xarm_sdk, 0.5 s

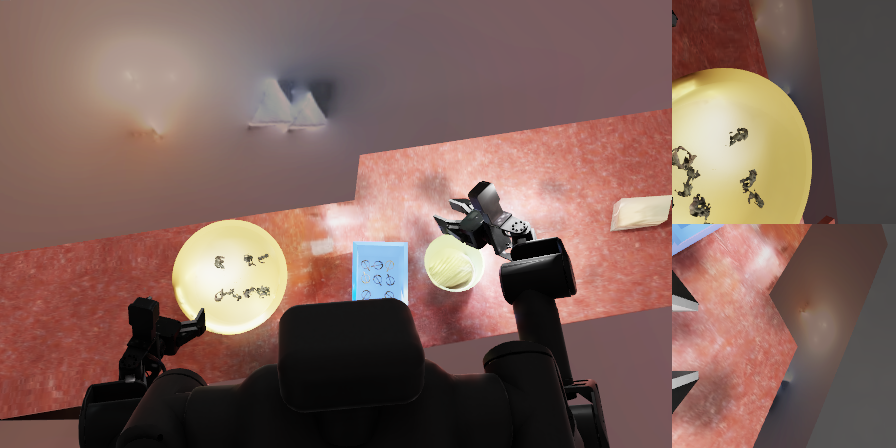R 422 -249 114, 56 53 -64, 67 -74 -3, 46. L 248 333 116, 77 -21 -60, -25 -97 1, 107. Camera 8 9 1280, 32 -1 -95, -4 -100 -1
right.set_servo_cartesian([421.6, -249.4, 114.4, -177.3, -50.3, 40.4])
right.set_gripper_position(363)
left.set_servo_cartesian([247.9, 333.4, 115.7, 178.9, -52.9, -13.9])
left.set_gripper_position(850)

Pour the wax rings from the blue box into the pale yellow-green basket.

right.set_servo_cartesian([387.4, -157.5, 114.5, -175.7, -46.7, 71.2])
right.set_gripper_position(358)
